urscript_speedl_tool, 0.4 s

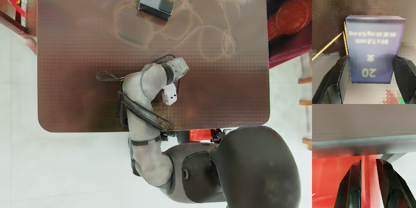R 429 782 -72, -2 71 71, 100 6 -3, 16. L 102 690 86, -47 83 -30, -71 -56 -43, 50. Camera 728, 20 98 5, 98 -20 0

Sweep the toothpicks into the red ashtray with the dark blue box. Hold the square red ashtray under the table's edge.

speedl(in_tool([0.000, 0.000, 0.000, 0.00, 0.00, 0.00]), a=5) # right
rq_move(250) # right
speedl(in_tool([-0.001, -0.042, -0.024, 0.01, 0.01, -0.05]), a=5) # left
rq_move(133) # left
